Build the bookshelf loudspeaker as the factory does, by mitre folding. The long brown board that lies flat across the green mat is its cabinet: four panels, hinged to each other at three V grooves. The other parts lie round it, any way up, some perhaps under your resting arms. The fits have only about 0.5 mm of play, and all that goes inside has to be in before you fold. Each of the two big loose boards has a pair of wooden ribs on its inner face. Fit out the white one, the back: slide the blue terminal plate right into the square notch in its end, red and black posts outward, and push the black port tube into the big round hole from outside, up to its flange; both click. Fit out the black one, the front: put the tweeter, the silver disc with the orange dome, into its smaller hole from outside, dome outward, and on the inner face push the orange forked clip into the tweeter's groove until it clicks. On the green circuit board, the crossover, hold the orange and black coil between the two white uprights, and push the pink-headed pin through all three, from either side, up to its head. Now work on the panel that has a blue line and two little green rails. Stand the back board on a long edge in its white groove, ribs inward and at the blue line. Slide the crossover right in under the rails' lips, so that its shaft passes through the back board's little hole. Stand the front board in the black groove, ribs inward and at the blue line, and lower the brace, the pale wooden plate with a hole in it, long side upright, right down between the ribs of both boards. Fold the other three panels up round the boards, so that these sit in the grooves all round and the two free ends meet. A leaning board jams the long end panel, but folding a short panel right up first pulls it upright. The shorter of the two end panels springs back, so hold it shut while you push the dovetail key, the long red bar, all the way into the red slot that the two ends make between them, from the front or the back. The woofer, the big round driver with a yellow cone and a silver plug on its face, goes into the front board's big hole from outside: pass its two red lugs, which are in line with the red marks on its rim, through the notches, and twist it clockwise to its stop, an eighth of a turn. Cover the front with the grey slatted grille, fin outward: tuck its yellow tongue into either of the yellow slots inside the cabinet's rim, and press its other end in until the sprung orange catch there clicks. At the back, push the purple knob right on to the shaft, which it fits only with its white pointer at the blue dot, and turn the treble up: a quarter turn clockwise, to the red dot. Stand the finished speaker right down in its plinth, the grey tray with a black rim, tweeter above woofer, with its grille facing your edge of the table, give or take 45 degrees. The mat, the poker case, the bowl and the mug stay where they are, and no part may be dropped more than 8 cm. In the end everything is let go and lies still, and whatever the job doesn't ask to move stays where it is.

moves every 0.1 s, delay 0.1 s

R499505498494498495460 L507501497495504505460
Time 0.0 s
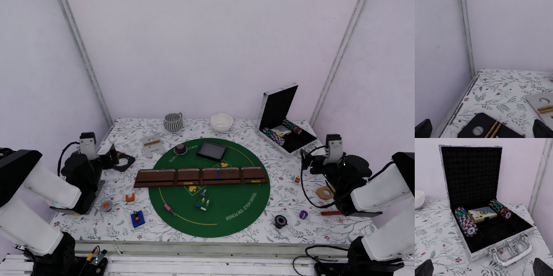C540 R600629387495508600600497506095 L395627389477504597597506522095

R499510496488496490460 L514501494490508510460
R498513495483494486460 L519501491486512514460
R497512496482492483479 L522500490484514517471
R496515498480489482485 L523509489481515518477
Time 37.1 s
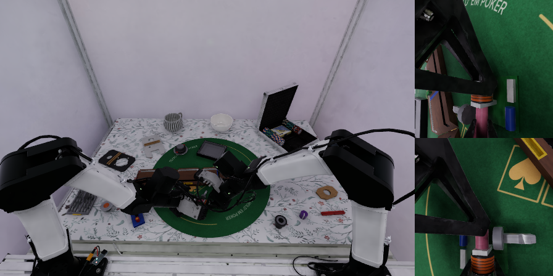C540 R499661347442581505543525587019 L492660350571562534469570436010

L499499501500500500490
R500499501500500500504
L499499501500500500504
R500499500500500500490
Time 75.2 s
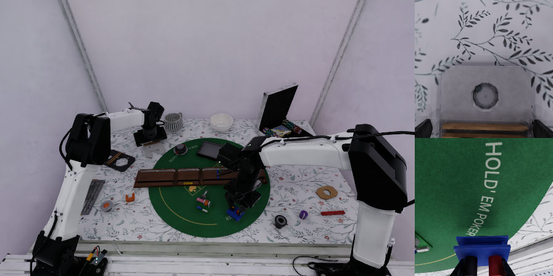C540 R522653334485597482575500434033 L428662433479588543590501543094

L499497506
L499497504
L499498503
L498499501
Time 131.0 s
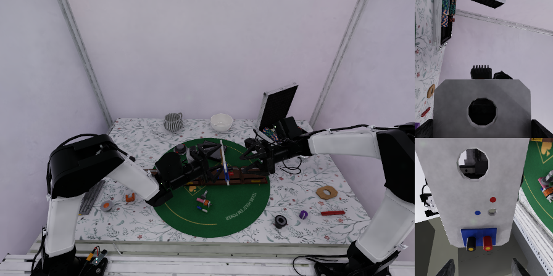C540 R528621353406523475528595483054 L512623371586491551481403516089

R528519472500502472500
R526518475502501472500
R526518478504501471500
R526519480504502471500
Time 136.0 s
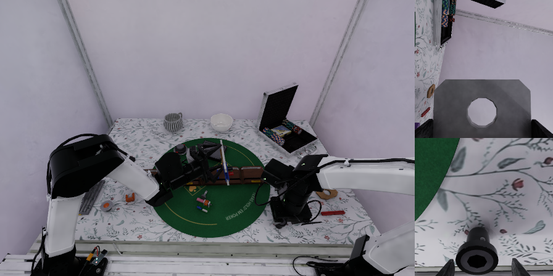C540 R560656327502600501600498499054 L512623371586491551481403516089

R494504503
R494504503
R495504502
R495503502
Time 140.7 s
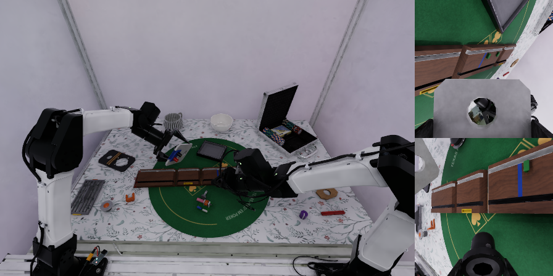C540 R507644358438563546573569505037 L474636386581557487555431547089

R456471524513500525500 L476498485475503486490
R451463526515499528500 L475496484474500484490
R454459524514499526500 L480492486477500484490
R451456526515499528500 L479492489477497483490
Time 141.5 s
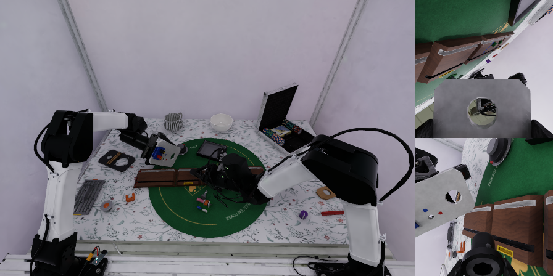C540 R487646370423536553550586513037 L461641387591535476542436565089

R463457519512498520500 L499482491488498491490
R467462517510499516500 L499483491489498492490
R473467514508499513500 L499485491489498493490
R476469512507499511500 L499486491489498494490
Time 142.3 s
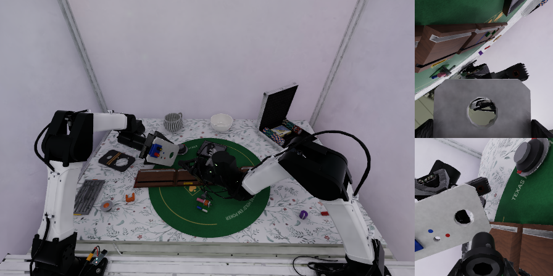C540 R476643378419522555538590519037 L461637386594525476535437570089

R483476508506500507500 L499499496495500500490
R484478508505500506500 L499502497497500501490
R486479507505500506500 L499503498
R488479505504500506500 L500503500
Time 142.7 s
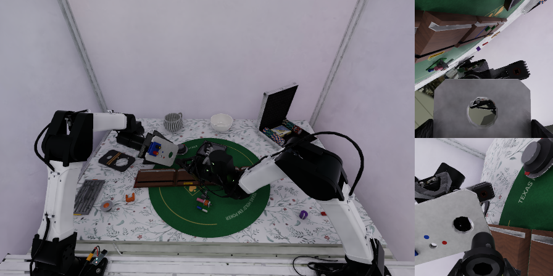C540 R473642379419521555537591520037 L461636385594524475534440572089

R490480503504500505500 L500503500
R491480503504500505500 L500503500
R492480503504500505500 L500502500
R492480503504500505500 L500502500
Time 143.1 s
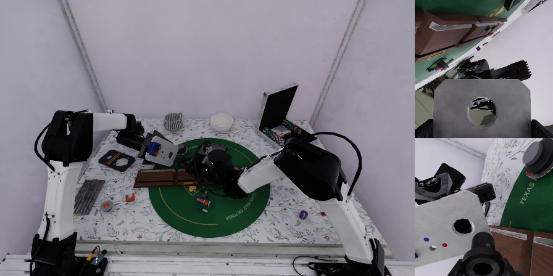C540 R472642380419520555536591520037 L461636385594524475534440572089

R493482502504500505500 L500502500
R495487501503500504500 L500502500
R498492501502500503500 L500502500
R500494502 L499502500
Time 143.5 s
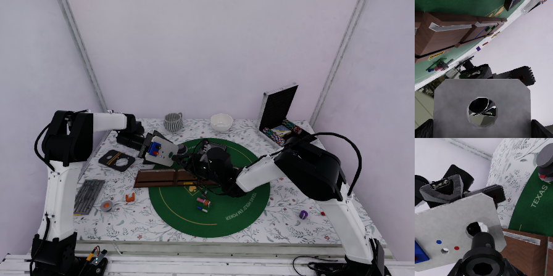C540 R470638380418517554534591522037 L461636385594524475534440572089

R501496502 L499502499
R501497502 L499502499
R501498502 L499502499
L499502499
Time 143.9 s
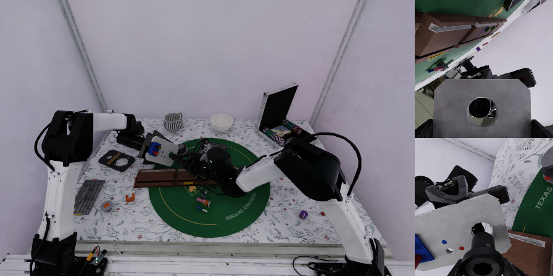C540 R470637380418514555532592524037 L461636385594524475534440572089

L500502499
hold
hold
hold
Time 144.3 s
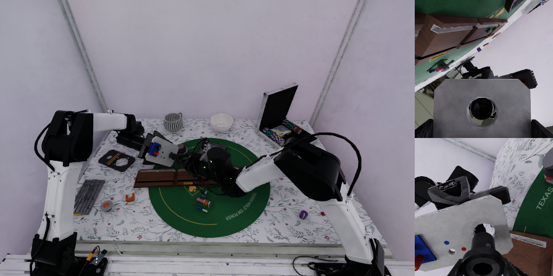C540 R470637380417514555532592524037 L461636385594524475535440572089

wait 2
R499501503501500499500
R498502504502499499500
R497502506
R496504506503499499500
R497502504503499498500
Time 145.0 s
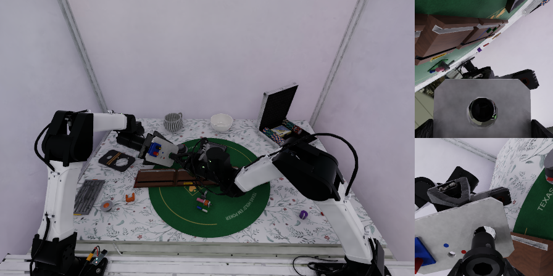C540 R469637381417514555531592524037 L461637385594524475535440572089

R499501503503499498500
R501499501502499498500
hold
hold
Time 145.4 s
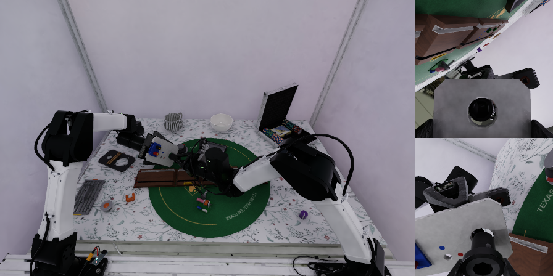C540 R468638381417514555532592525037 L461637385594525475535440572089

hold
hold
R501499501
hold
hold
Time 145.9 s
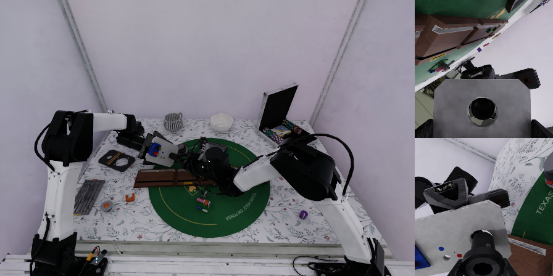C540 R469638382418514555533591526037 L461637385594525475535440572089

hold
hold
R500498500
R500497500
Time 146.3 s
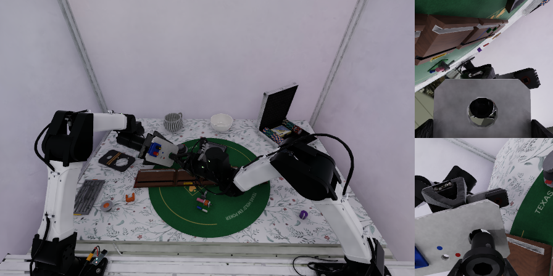C540 R469639382417515555533591526037 L461637385594525475535440572089

R500497500
R500496500
R500496500
R501497500
R503498499
R503496497500501502500
R504494496
R501494497
R498495497
R498496497
R499496498
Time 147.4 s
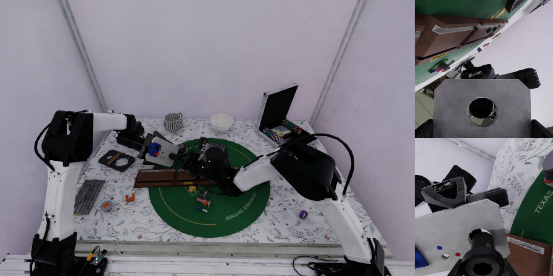C540 R469639382417515554533591526037 L461637385594525475535440572089

R499496499
R499496499
R499496498
R499496498
R500496499
R500496500
R500496500
R500496500
R500496500
R500496499
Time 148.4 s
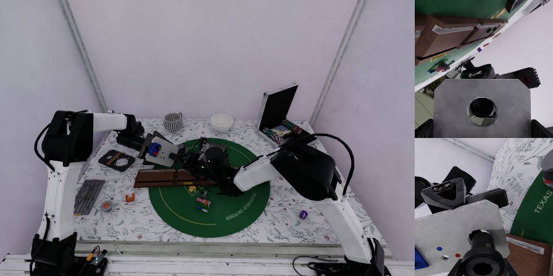C540 R469639382418515555533591525037 L461637385594525475535440572089

R500497499
R499497499
R499498499
hold
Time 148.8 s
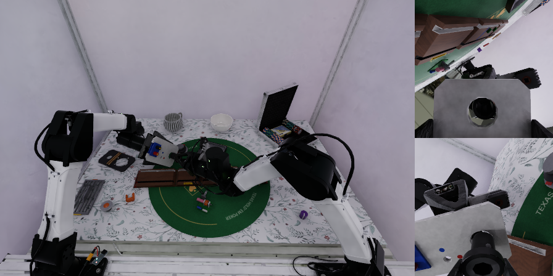C540 R469638382418514555532591525037 L461637385594525475535440572089

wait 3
R501500499
R502500499
R503500496
R503502493500498499500
R503505493
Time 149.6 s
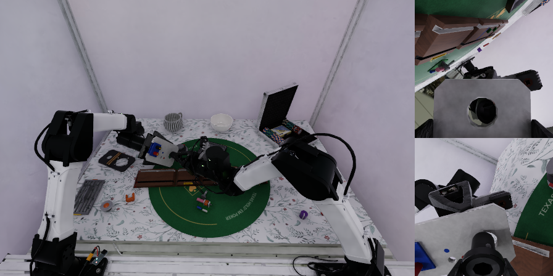C540 R469636382418512555531591526037 L461637385594525475535440572089

R501509495500498498500
R497512497499498497500
R497514497499498497500
R497514497499498497500
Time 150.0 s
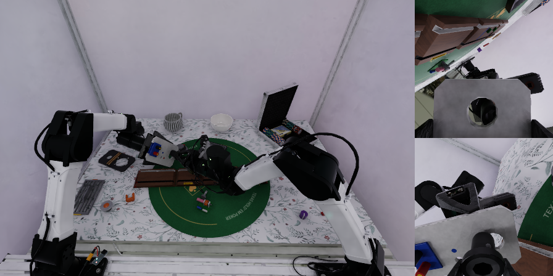C540 R469634382418511555530591527037 L461637385594525475535440572089

R497514497499498497500
R497514497499498497500
R497513497499498497500
R498513497499498497500
R498513498499499497500
R499513499499499497500
R499513500499499497500
R500512500
R500509500
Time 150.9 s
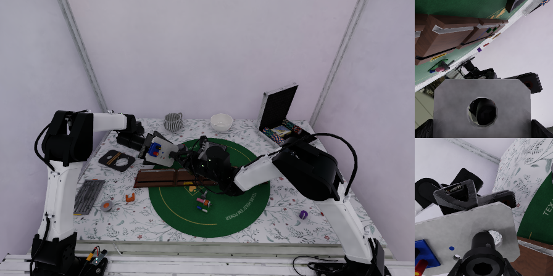C540 R468636381417512555531591527037 L461637385594525475535440572089

R501504501
R501501501
hold
hold
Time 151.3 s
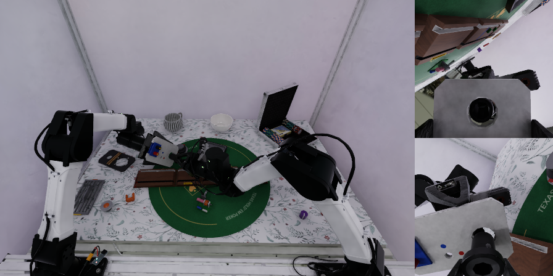C540 R468638381417514554532591526037 L461637385594525475535440572089

hold
R501499504
R501500507499501501500
R501500507
R501501507
R500503506
R499503506
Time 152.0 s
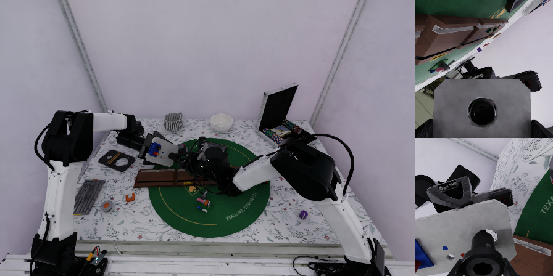C540 R468637381417513554532591527037 L461637385594525475535440572089

R500500500500500500500
R500500500
hold
R502500501
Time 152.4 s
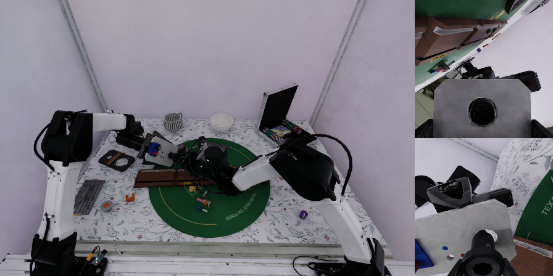C540 R467637382417513554532591527037 L460637385594525476535440572089

hold
R501500501
R500500500
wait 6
R499499500
hold
R499500500
R499501501
hold
R500501501
R501502502
R501502502
R501503503
R500502503
R499501503
R498501503
R498500502
R498501503
R499502503
R499502503
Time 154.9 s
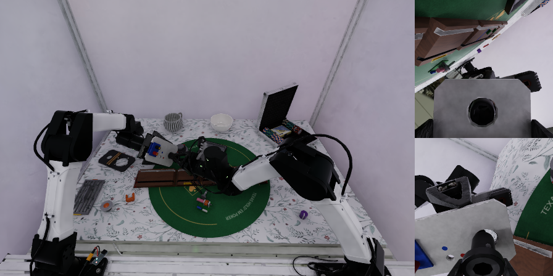C540 R467637382417514554532591527037 L460637386594525476535440572089

R499502503
R499502503
R499502503
R499502503
R500502503
R500502503
R500502503
R502501500
R505500498
R505500498
R508500498
R511501498500502501500
R508502499
R504502501
R503499501 L498499501
R502499500 L495499503
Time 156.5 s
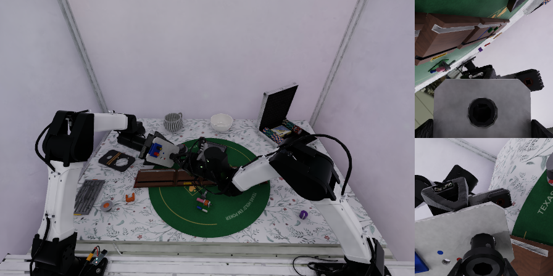C540 R467638382417514554533591526037 L462637384593525474536440572089

R502498500 L495499503
R502498500 L495499503
R502498500 L495499503
R502499500 L496499503
R502498500 L497499503
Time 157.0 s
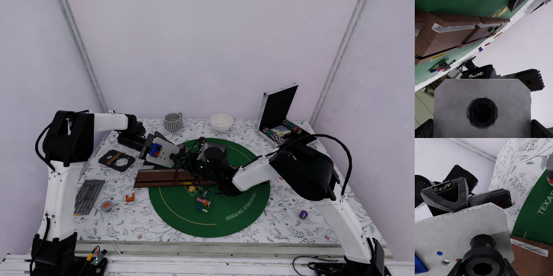C540 R467638382417514554533591526037 L461637384593525474536441572089

R502499500 L498499501
R502499500 L500500500
R502499500
R502500500
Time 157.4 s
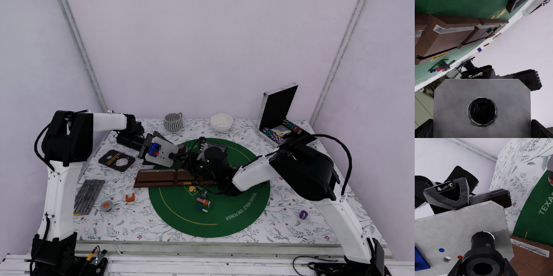C540 R467638382417513555532591527037 L461636385594524475535441573089

R502501500
R502501500
R502501500
hold
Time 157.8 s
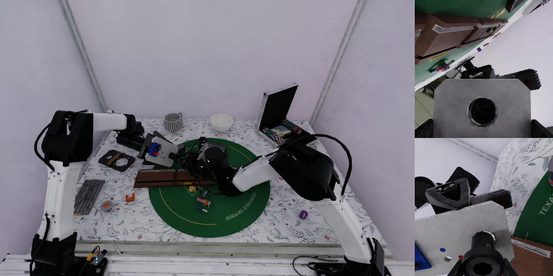C540 R468638382417513555531591527037 L461636385594524475535441573089

hold
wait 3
R502499499
R504498498
R505497497
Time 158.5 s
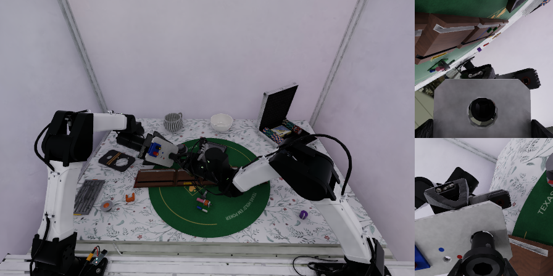C540 R468639381418514555532591526037 L461637385594524475535441573089

R505493496499499500500
R500488499
R495484501
R494482501502498502500
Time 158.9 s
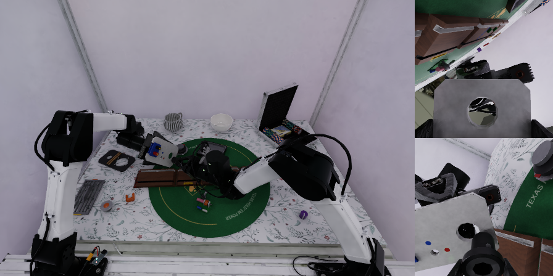C540 R470642381418517555534591524037 L461637385594524475535441573089

R494481502502499502500
R494481502502499502500
R494481502502499502500
R494481502502499502500
R494481502502499502500
R495482501502499502500
R496485500
